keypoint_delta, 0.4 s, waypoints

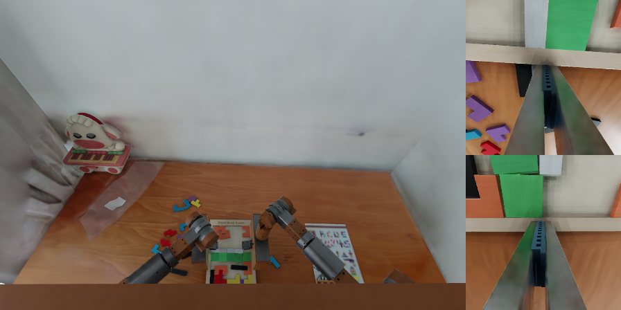R 81 867 271, -4 100 1, 0 -1 100, 0. L -110 866 269, 0 100 1, 6 1 -100, 0. Base. Camera 885, 0 75 66, 100 0 0

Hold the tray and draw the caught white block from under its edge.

R502503499502500498502500498 L500505500500500501500500501 B500500501
